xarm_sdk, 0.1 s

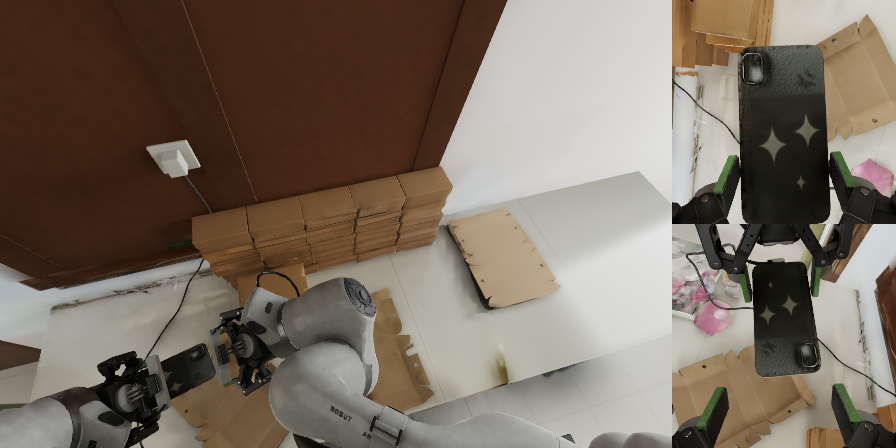R 436 400 394, 3 79 -61, 96 15 24, 85. L 423 527 382, 30 -19 -94, -94 -21 -25, 74. Camera 290 204 1060, 50 -13 -86, -25 -97 0
right.set_servo_cartesian([436.3, 399.8, 394.2, 158.5, -49.0, 115.7])
right.set_gripper_position(848)
left.set_servo_cartesian([422.6, 526.9, 381.9, -164.8, -14.2, -81.2])
left.set_gripper_position(738)

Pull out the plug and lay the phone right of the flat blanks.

right.set_servo_cartesian([440.3, 415.7, 399.6, 156.7, -50.0, 119.7])
left.set_servo_cartesian([422.8, 526.6, 382.1, -164.7, -14.2, -81.4])
left.set_gripper_position(341)
